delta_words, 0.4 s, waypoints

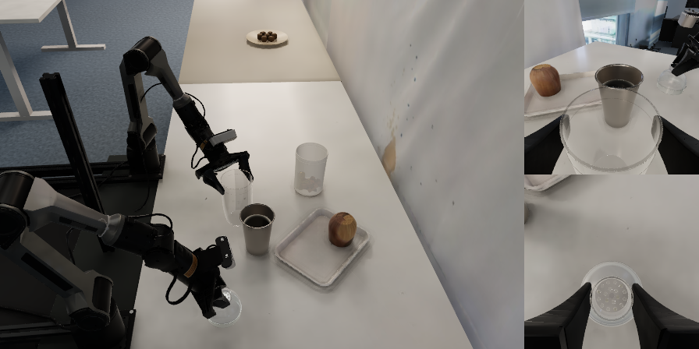R -84 773 525, 47 87 13, 25 1 -97, 39. L -67 714 839, 54 30 -79, -83 1 -56, 86. Camera 851, 0 63 77, 100 -1 0

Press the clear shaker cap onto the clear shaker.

R right 18 up 75 away 37 ccw 6 close 39 L right 0 tipaway 0 close 41
